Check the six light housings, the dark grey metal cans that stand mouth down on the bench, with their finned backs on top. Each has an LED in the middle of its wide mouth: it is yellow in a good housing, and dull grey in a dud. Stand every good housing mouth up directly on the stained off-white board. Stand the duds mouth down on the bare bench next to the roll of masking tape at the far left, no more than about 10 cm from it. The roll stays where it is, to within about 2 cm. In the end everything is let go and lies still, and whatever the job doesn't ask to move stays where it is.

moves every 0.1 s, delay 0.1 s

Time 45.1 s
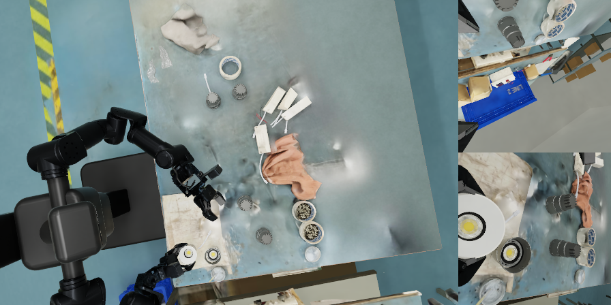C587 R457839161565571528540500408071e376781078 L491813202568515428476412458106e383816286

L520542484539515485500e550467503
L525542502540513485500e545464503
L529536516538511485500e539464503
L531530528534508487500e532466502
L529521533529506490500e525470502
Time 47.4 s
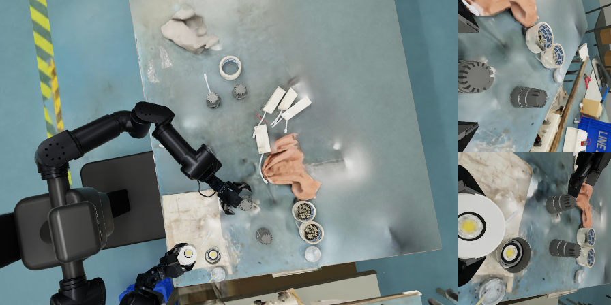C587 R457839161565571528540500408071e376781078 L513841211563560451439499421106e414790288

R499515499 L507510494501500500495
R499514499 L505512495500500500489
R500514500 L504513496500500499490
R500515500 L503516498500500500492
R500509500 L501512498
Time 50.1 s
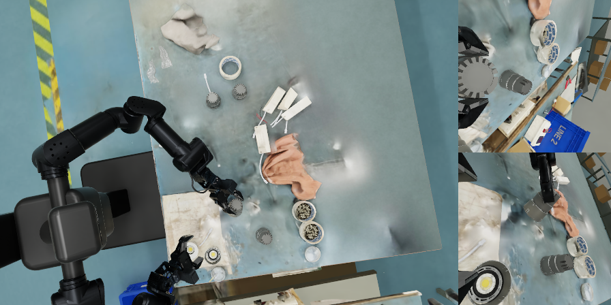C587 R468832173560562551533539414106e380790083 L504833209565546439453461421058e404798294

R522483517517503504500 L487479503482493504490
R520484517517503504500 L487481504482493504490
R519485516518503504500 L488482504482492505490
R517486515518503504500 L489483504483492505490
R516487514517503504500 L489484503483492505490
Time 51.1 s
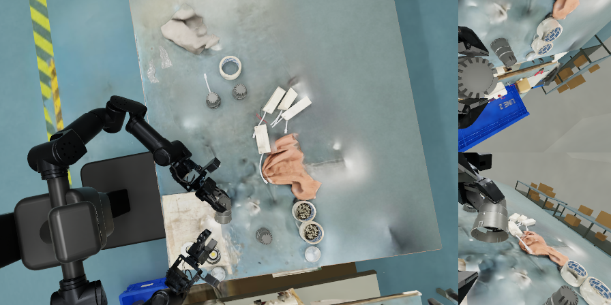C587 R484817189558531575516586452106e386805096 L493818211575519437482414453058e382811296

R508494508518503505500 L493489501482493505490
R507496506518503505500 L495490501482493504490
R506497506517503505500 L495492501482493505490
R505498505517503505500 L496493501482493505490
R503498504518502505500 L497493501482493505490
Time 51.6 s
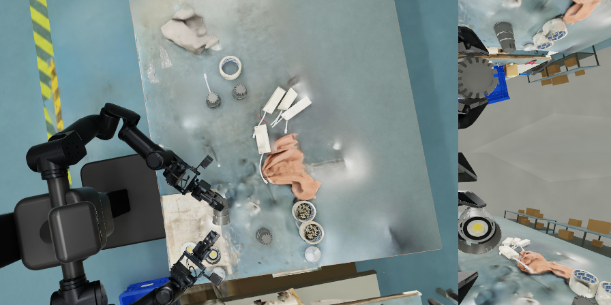C587 R487813192560512579506598480106e384811103 L491815211582507443494402480058e374817290

R502500502515502505500 L498495501485494504490
R501502501511502504500 L498495501488495503490
R500503501506501502500 L499496501493497501490
R499504501 L500496501
R499502501 L501496502
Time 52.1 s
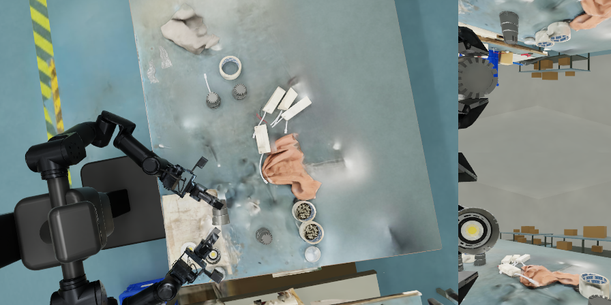C587 R489812193562500578501600499106e382814108 L490814211586501449501400500058e369821283

R499502501 L501497502
R499502500 L501497501
R499502500 L501497501
R499502500 L501497502
L501497502
L501497502
L501497502
L501497502
L500497501
L500498500
hold
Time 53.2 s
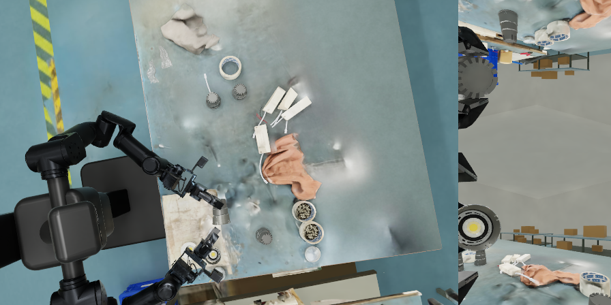C587 R488813193562500578501600499106e381815108 L490813212586500449500400500058e369821283

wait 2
R501497504 L499496496
R502494509 L498494492
R502492511 L497492488
R502490511 L497493487
R502492509500500500489 L497494490
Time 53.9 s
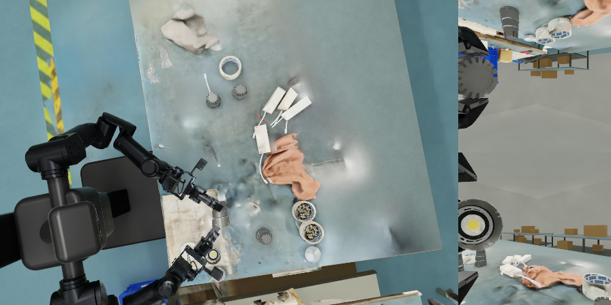C587 R489812196562500578500600500106e382815110 L489811209586500450500400500058e369821282

R502493508500500500489 L498495492
R502496504500500500460 L499497495
R501497502501500499460 L499498497
R500498500500500499461
R500500500500500500476 L499499498
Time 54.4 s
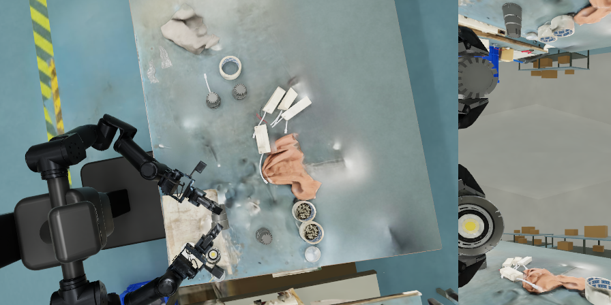C587 R489809198562500578500600500073e383816111 L489809207586500450500400500058e369822280

R500500500500500500476 L499499498
R500500500500500500476 L499499498
L499499498500501500517
L499499498500501500517
L499500498500501500514
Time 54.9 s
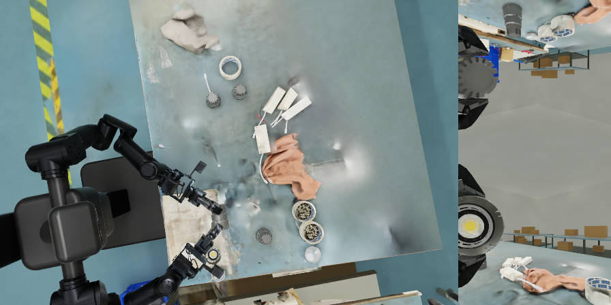C587 R489810198562500578500600500073e383816111 L489809207586500449500400500065e369822280

L500502499
L500502500
L500502500
L500503500
R501494493 L499498507501500501532
R502490486 L498494514501500501532
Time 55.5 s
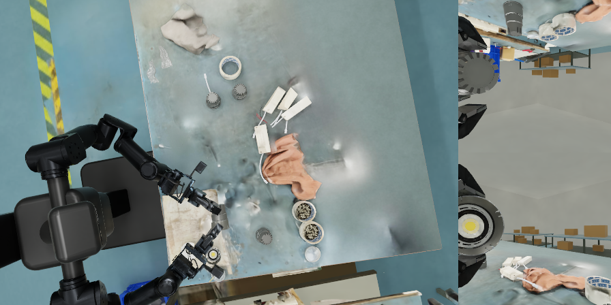C587 R489810198562500578500600500073e383816111 L489808207586499449500400501078e369821281

R503489482 L499492518501499500523
R502490483 L499494516500500500507
R501494490 L499498509e499496510
R501498495 L499501504
L499502500
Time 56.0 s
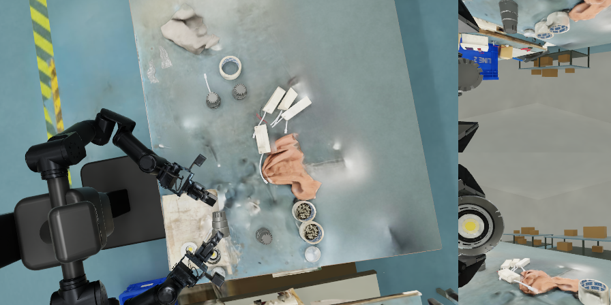C587 R490805192562500578500600500073e383814107 L488805213586499449500400501106e369820285

L499502499
L500503499
L500503499
L500503500
L500503500
L500503500
L500503500
L500503500
L500502500
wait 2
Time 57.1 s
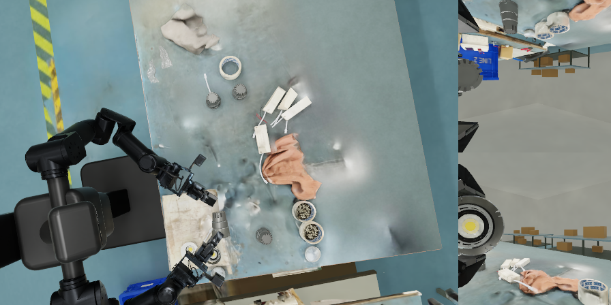C587 R490805192562500578500600500073e383814107 L488805213586499449500400501106e369819286

hold
L500500499502500499500e501500501
L501498497505501495500e505497505
L501495495510504489500e510494511
L501495494516507484500e515490517
L501497493520509481500e518485521
L499502493524511478500e521481525
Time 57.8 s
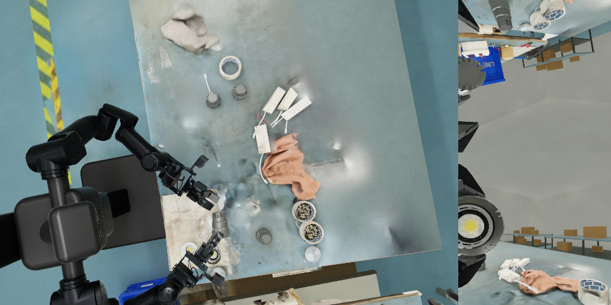C587 R490805192562500578500600500073e383814107 L488803211581494442481403484106e373816291

L497511496528514477500e523476528
L497523503532517478500e523472530
L498535515535518480500e522467531
L499545531537518484500e519463532
L501553551540517488500e515460532
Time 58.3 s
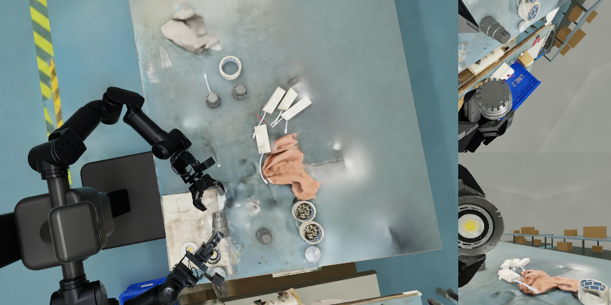C587 R490805192562500578500600500073e383814107 L485815212559505419439438451106e383803305

L504555573541515492500e511459530
L505552594540512498500e507458528
L505544612539508503500e503458526
L503532624537504506500e499460523
L498518629533500508500e495463520
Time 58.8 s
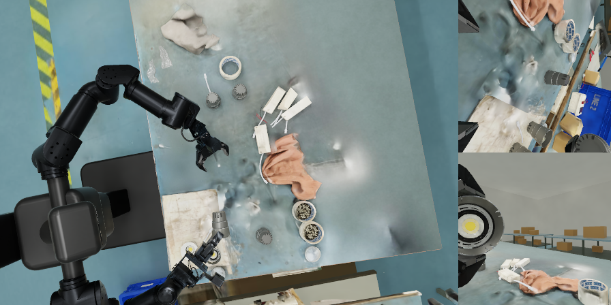C587 R490805192562500578500600500073e383814107 L484842256539559430422480440106e386783319

L493506626529496509500e492466517
L488496617525493509500e490470515
L485489601520492508500e490476512
L484487582515492507500e491481509
L486488559510493505500e493486506
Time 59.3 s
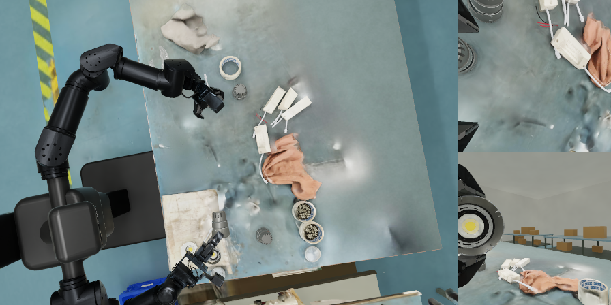C587 R490805192562500578500600500073e383814107 L477843314530589467429497429106e382769327

L491492535506496503500e496492503
L496497514503499501500e499497501
L499500502
hold
hold
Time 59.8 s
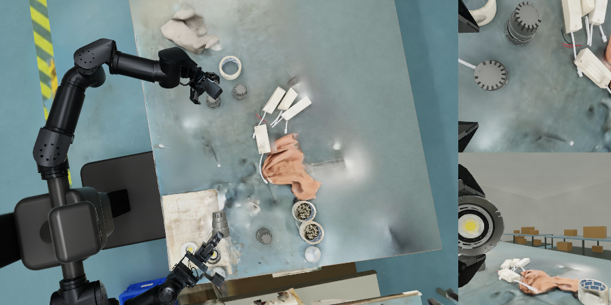C587 R490805192562500578500600500073e383814107 L474841326528593475433500426106e380765328

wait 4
R496501504497499499490e501499499
R486505515491494497490e502497496
R470511528484489494490e504494492
R456518535476484491490e506491487
R445526536470481488490e508488484
R440533529466479485490e509486482
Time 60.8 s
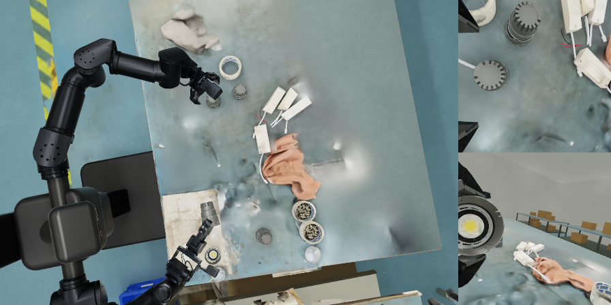C587 R477812202550518585513595473073e385811103 L474841326528593475433500426106e380765328

R439538518463479483490e510484481
R444540504462481481490e510482480
R451537493463482480490e510481481
R460531484466484479490e509481482
R471523478470487478490e508481483
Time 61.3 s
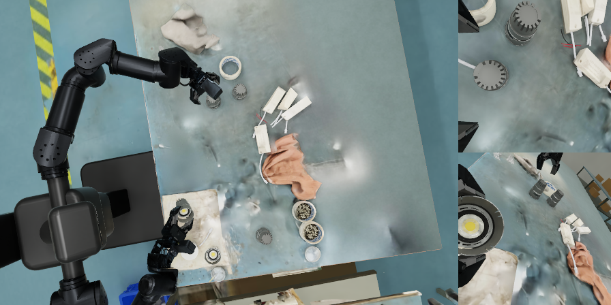C587 R450833204536559572555549432073e390803094 L474841326528593475433500426106e380765328

R479515476474489480490e507482485
R485509478479492483490e506485489
R493502484485494487490e505489492
R495500491492496492490e503493495
R499498497497499496490e501497498
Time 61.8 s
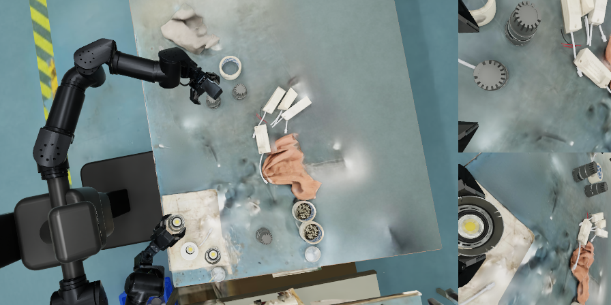C587 R443839193547571552573502432073e393796088 L474841326528593475433500426106e380765328

hold
hold
R501499501
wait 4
R500505501 L503504498500500500493
R500511501 L505509496500500500493
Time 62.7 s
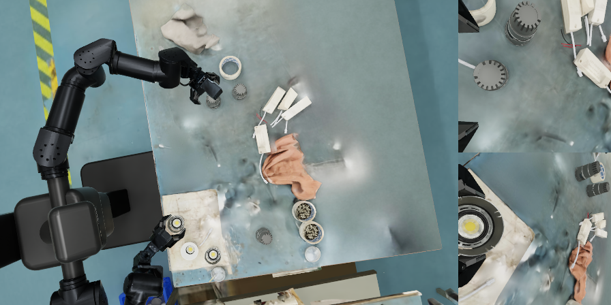C587 R443839192548571552573500432073e393795088 L474841326528593475433500426106e381766328

R498515500 L505512495499500501494
R498515499 L503514496499500501488
R498515499 L502515497500500501490
R498516499 L502516497500500500493
R498510500 L501511498
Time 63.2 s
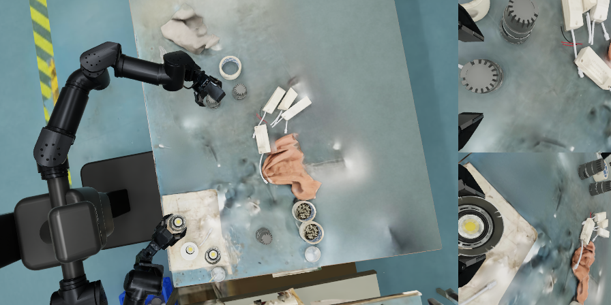C587 R444845192549570552573499432073e391796088 L477846324528593475433500426090e384768327

R498509500 L499511499500499501489
R499511500 L500514499500499501489
R498515499 L499517498499500501492
R498511500 L498513499
R498506500500500501514 L499507500500500500460
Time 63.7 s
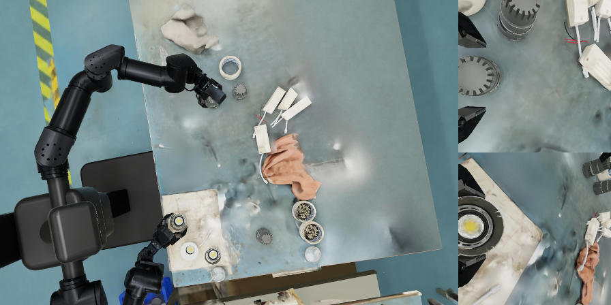C587 R444850192549570552573499432073e390797088 L477851324528593475433500426079e385770325

R499502500500500500514 L500503499500500500460
R500501499500500500512 L499502499500500500469
R498502499 L499501499499500500488
R499502499 L499501500499500500488
R499502499 L499502500500500501488
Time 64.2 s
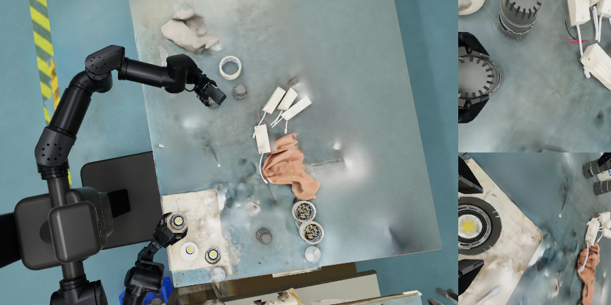C587 R443851193549570552573500432085e390797088 L477853324528593475433501426049e385771325

R499502499 L498502500
R500492500 L498492497
R501483501 L498482494
R509472508504501501513 L500471482495498500490
R514469513507502503513 L502465472491496501490
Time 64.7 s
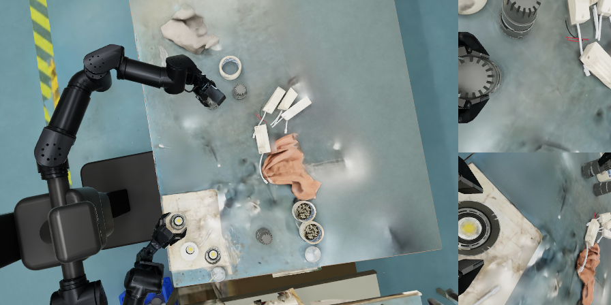C587 R443847194547571552573502432087e391797089 L476849322526593475434499425049e385769326

R520469517511504505518 L503466467487495502490
R523471520514505506511 L503468464484493502490
R526475522514506507506 L502471463483492503490
R526476523514506507500 L502472463484493503490
R526475524514506507500e515514519 L502473462484493503490
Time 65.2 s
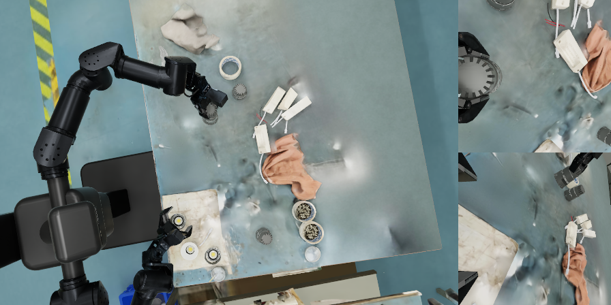C587 R451833204542565564567526430106e395803095 L476835305526586455444475421049e385767326

R525475524514505507500 L501474462483492503490
R525476524514505507500 L501474464483492503490
R524476525515505508500 L501475465484492503490
R523477523515505508500 L501476467484492503490
R522478521514505508500 L501477469483492503490
